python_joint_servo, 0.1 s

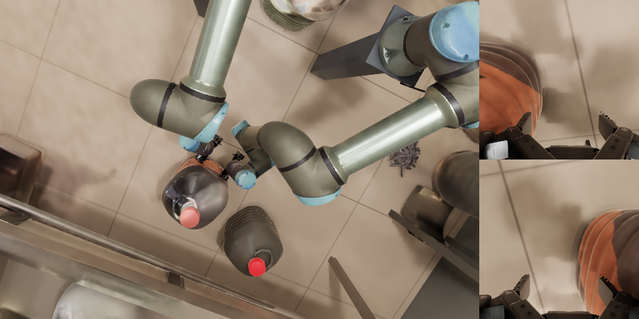R joints -121 14 63 -178 -97 73, -613 -66 146, -12 20 -97, -96 21 16, 87. L joints 275 12 72 -188 -70 -66, -584 21 172, -18 -37 -91, 96 -28 -7, 87. Camera -314 85 1531, -18 -14 -97, 43 -90 5
right.servo_j([-2.105, 0.244, 1.093, -3.107, -1.690, 1.272])
right.gripper.move(0.087)
left.servo_j([4.805, 0.207, 1.259, -3.274, -1.216, -1.152])
left.gripper.move(0.087)

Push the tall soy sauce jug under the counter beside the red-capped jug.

right.servo_j([-2.104, 0.239, 1.091, -3.104, -1.690, 1.272])
right.gripper.move(0.088)
left.servo_j([4.804, 0.201, 1.255, -3.270, -1.218, -1.153])
